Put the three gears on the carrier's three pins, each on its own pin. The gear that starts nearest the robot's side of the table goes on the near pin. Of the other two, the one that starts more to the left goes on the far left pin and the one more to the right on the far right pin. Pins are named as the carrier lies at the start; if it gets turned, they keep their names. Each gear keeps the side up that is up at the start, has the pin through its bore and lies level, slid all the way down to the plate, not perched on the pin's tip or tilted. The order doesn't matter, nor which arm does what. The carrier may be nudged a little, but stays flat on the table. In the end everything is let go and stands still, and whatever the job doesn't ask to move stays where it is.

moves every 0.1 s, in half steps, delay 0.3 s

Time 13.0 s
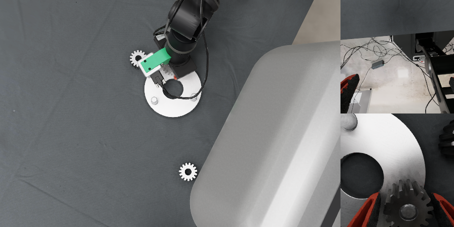C581 R501728311483598490450500586053 L499688198526596487555497583098

R466440513501522502500
R452454516504544503500
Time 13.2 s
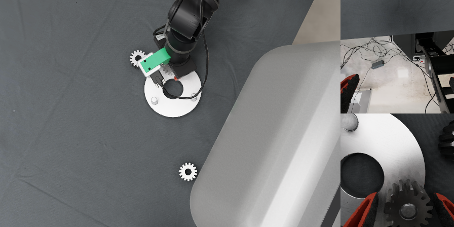C581 R501726310483598489450501586061 L499688198526596487555497583098

R451474514503560501500
R454492506501564502500
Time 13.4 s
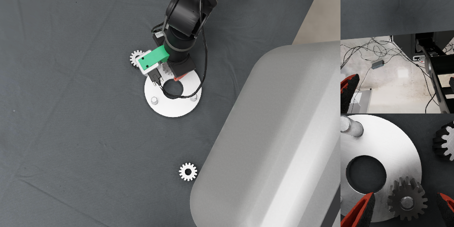C581 R500722311483598490455502589065 L499688198526596487555497583098

R458500506501566502500
R458504506500564500500
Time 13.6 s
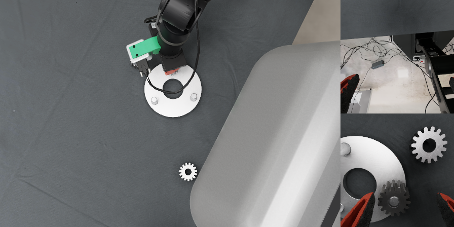C581 R496718313481598494473501596065 L499688198526596487555497583098

R457504504500564500500
R457504504503554501500
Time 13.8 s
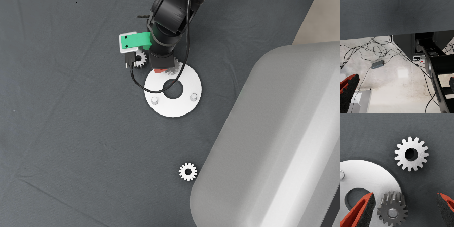C581 R492718314480598499498501600065 L499688198526596487555497583098

R458504502503542501500
R474502498500522500500
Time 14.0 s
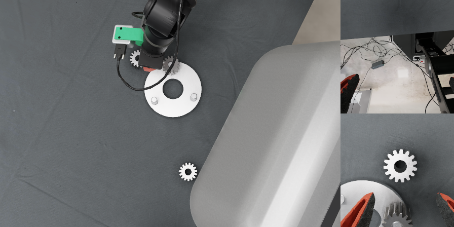C581 R488719315481598503522501598065 L499688198526596487555497583098

R489498497
hold
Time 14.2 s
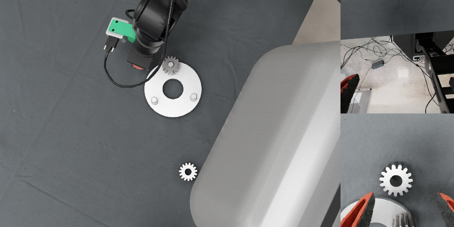C581 R485719316482598507537501593065 L499688198526596487555497583098

hold
hold
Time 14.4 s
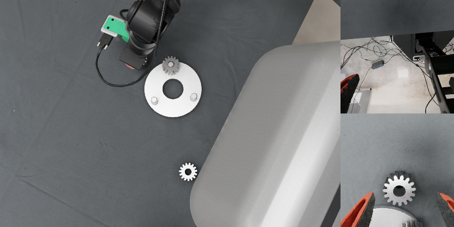C581 R482720316482598509545500589065 L499688198526596487555497583098

R496514497
R495528494
R497546490
R502558487
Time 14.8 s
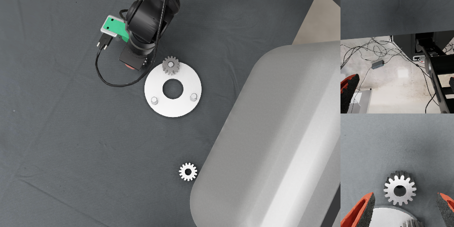C581 R482720316482598509545500589065 L499688198526596487555497583098

R506546490
R507528492
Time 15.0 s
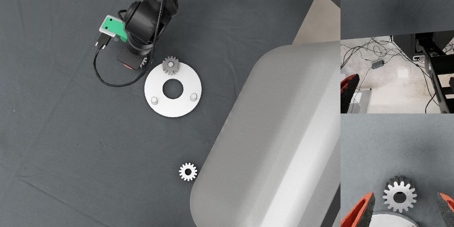C581 R480722317482598510546500589065 L499688198526596487555497583098

R503512494500498500460
R501506497500498500460
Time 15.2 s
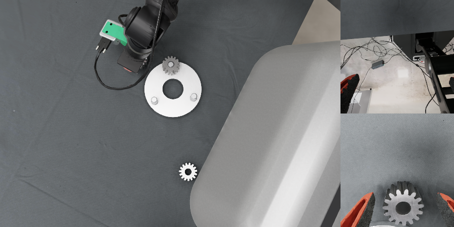C581 R480727316482598509546500589065 L499688198526596487555497583098

R503504496500500500460
R504504498499500498460
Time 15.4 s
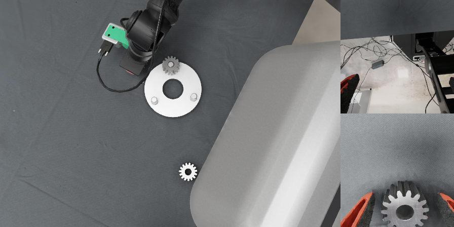C581 R481729316482598509546500589059 L499688198526596487555497583098

R503504496499498498460
R502504499500500500460
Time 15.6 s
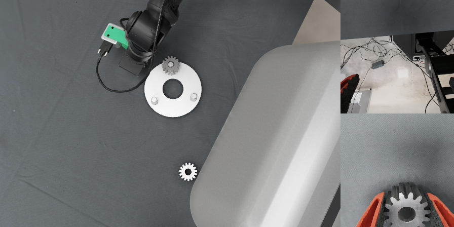C581 R480729316482598509546500589042 L499688198526596487555497583098

R502504499
R504502498
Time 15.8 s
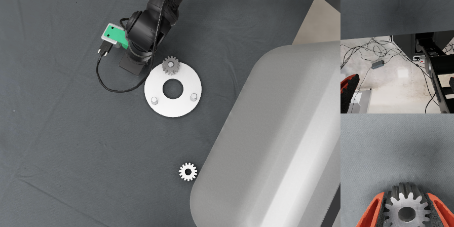C581 R480729316482598509546500589042 L499688198526596487555497583098

R504502498
R504502498
R504502498
R504502498
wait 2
R502486499
R502470499
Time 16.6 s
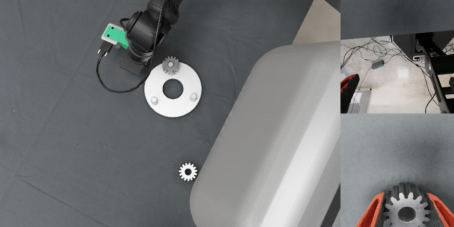C581 R480729316482598509546500589042 L499688198526596487555497583098

R501440493500476500490
R492414493502452504490
R492422484504440507490
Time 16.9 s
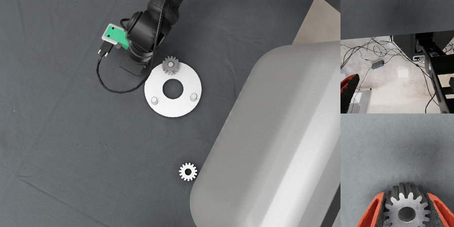C581 R480729315482598509546500589042 L499688198526596487555497583098

R496444471502436508490
R505470454500432504490
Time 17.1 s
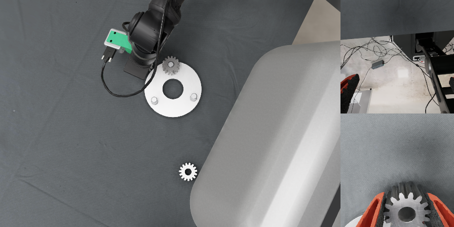C581 R483725312484599505535501594042 L499688198526596487555497583098

R507482449500432504490
R510488441500432504490
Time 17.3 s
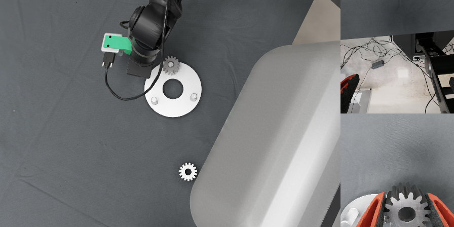C581 R484719310482598502513500599042 L499688198526596487555497583098

R515490426499430503490
R517496425499452503490
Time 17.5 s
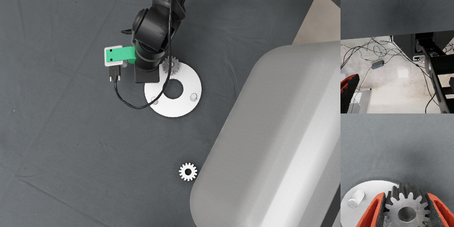C581 R486718305482598498489500599042 L499688198526596487555497583098

R515502429499476503490
R506506456499490503490
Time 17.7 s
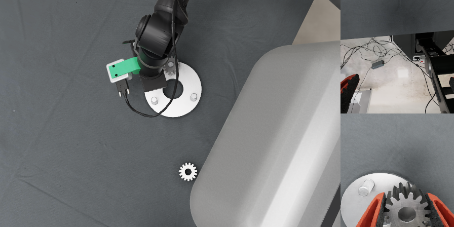C581 R488718300482598493465500594042 L499688198526596487555497583098

R499506476
R493500495
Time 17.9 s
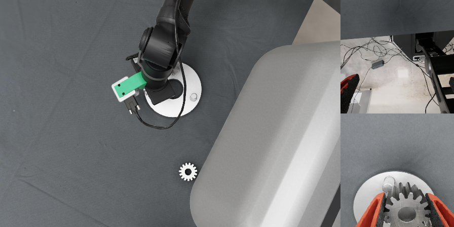C581 R490718293484598490453501588042 L499688198526596487555497583098

R492496502
R490492503
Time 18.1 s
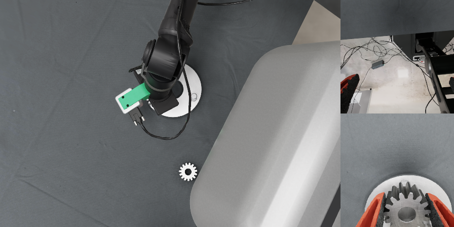C581 R491720289484598489450502587042 L499688198526596487555497583098

R488490504
R488490504
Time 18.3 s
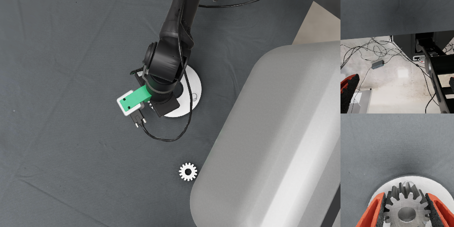C581 R492720288484598489450502587042 L499688198526596487555497583098

R488490504
R488492504
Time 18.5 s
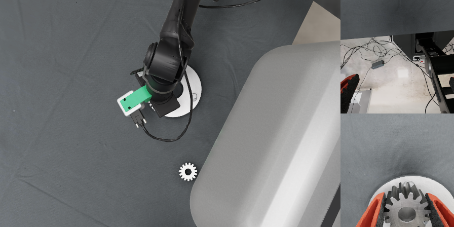C581 R492720288484598489450502587042 L499688198526596487555497583098

R493494504
R496496502
hold
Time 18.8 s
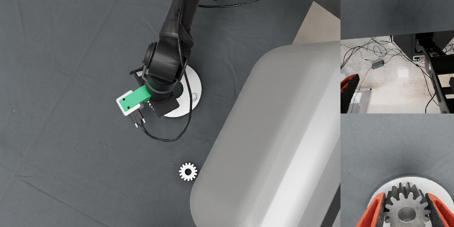C581 R491720288484598489450502587042 L499688198526596487555497583098

hold
hold
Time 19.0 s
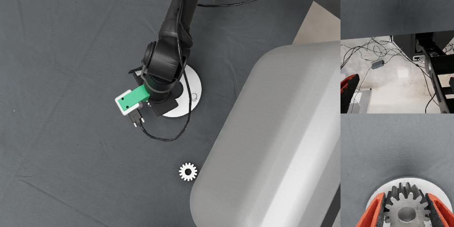C581 R491719289483598489450501587042 L499688198526596487555497583098

hold
R500504500
R499508503
R501510502
R504512500
R504516500
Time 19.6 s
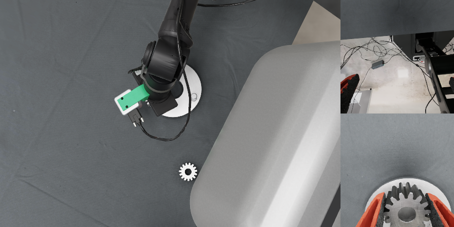C581 R490719289483598489450501587042 L499688198526596487555497583098

R504518498
R504522498
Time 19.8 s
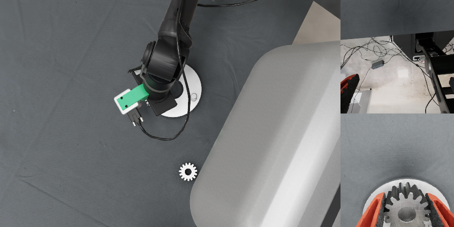C581 R490720289482598490450500587042 L499688198526596487555497583098

R504526498
R504526498
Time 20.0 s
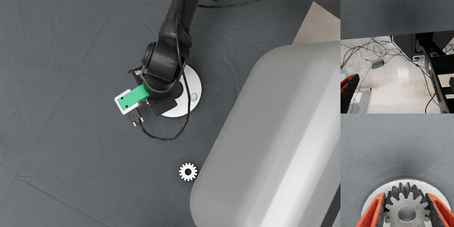C581 R490721289482598490450500587042 L499688198526596487555497583098

R504526498
R503516496
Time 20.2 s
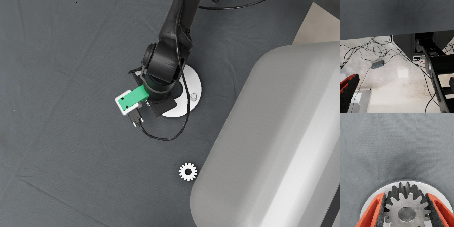C581 R490723289482598490450500587042 L499688198526596487555497583098

R505510497
R503504496
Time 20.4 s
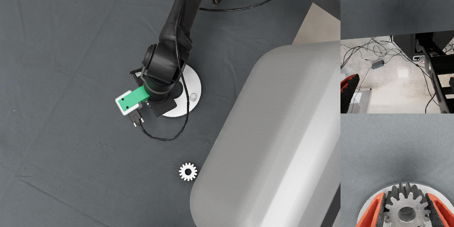C581 R490725289482598490450500587042 L499688198526596487555497583098

R503502496
R503502496
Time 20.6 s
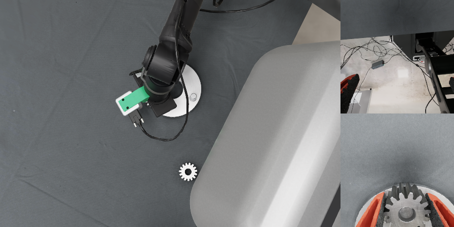C581 R490726289483598490451500587042 L499688198526596487555497583098

R503502496
R504502498
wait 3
R500500500500500500514
R500500500500500500512
R500500500500500500511
hold
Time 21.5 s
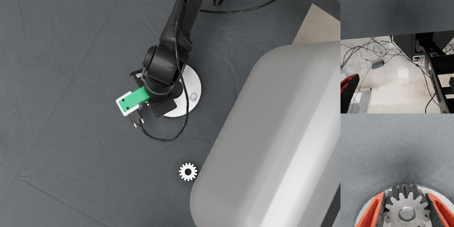C581 R490727289483598490450500587042 L499688198526596487555497583098

hold
hold
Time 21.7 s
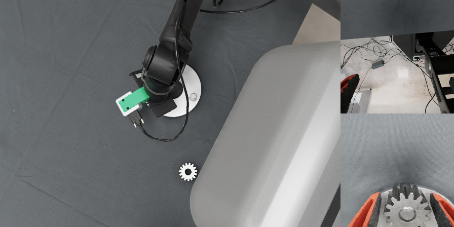C581 R490727289483598489450500587052 L499688198526596487555497583098

hold
R500484500500500500513
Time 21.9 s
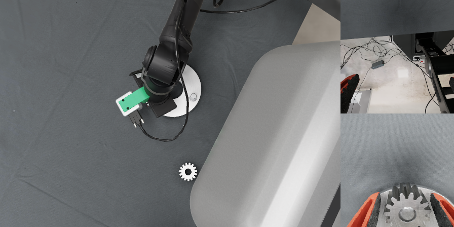C581 R490727289483598489450500587053 L499688198526596487555497583098

R502468499500500500513
R506448486501494502508
R509438475501490502500
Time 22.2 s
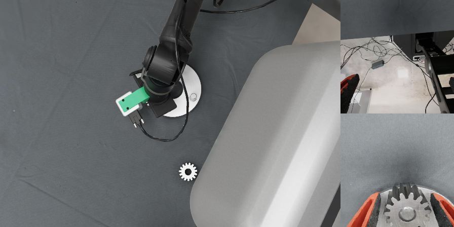C581 R490727289483598489450500587053 L499688198526596487555497583098

R523456445497470504500
R531476421494450505500
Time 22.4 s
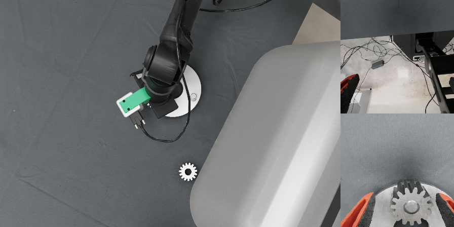C581 R491723288483598489449501586065 L499688198526596487555497583098

R542496408489438506500
R546506408488434504500
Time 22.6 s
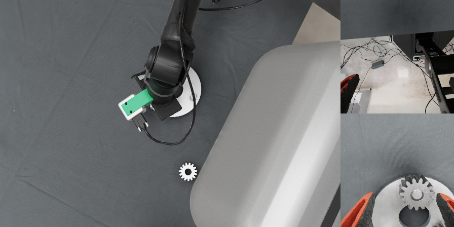C581 R492719287484598489447501585065 L499688198526596487555497583098

R547510410488434504500
R546510408488434504500
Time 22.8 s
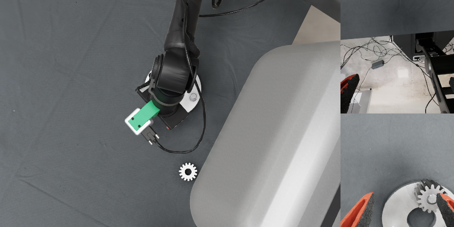C581 R495716278484597483430501571066 L499688198526596487555497583098

R547510405488436504500
R550510401489440501500
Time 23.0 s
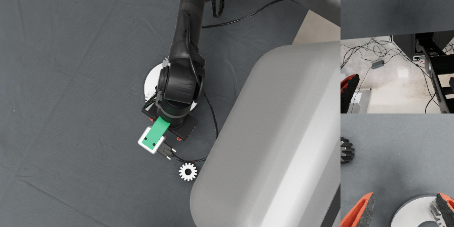C581 R499717271487596477415501552066 L499688198526596487555497583098

R543508419491458500500
R531506439495476498500
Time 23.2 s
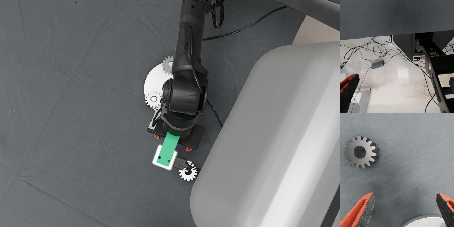C581 R502717265489596473407500536066 L499688198526596487555497583098

R517504468497490499500
R507502487
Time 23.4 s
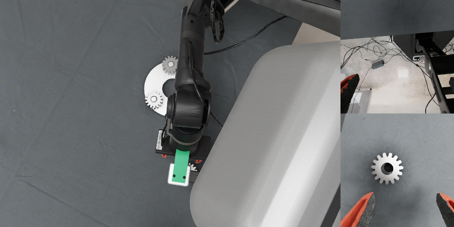C581 R507718256494595468401499515066 L499688198526596487555497583098

hold
hold
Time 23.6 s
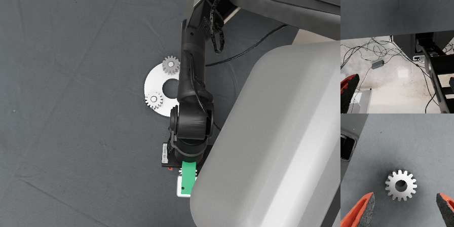C581 R510719250498594465400500505066 L499688198526596487555497583098

hold
R500516496
